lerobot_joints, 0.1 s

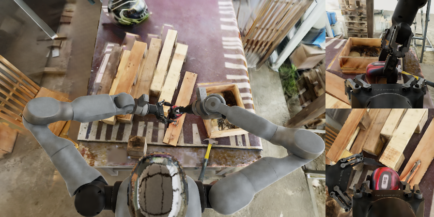R joints 34 29 -75 119 151 -34 39, 435 -89 238, 26 48 -84, 24 -87 -43, 68. L joints 138 50 -77 -106 -88 -1 21, 427 -84 236, 7 -85 -52, -99 -12 6, 92. Camera -37 -5 1282, 43 -1 -90, 0 -100 1
{"right_j1.pos": 33.8, "right_j2.pos": 29.0, "right_j3.pos": -75.2, "right_j4.pos": 119.1, "right_j5.pos": 151.2, "right_j6.pos": -33.8, "right_j7.pos": 38.9, "right_grip.pos": 67, "left_j1.pos": 138.4, "left_j2.pos": 49.9, "left_j3.pos": -76.9, "left_j4.pos": -106.1, "left_j5.pos": -88.4, "left_j6.pos": -0.9, "left_j7.pos": 21.1, "left_grip.pos": 90}

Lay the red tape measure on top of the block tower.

{"right_j1.pos": 33.8, "right_j2.pos": 29.1, "right_j3.pos": -75.2, "right_j4.pos": 119.1, "right_j5.pos": 151.3, "right_j6.pos": -33.8, "right_j7.pos": 39.0, "right_grip.pos": 50, "left_j1.pos": 138.4, "left_j2.pos": 49.9, "left_j3.pos": -76.9, "left_j4.pos": -105.7, "left_j5.pos": -88.4, "left_j6.pos": -0.9, "left_j7.pos": 21.3, "left_grip.pos": 55}
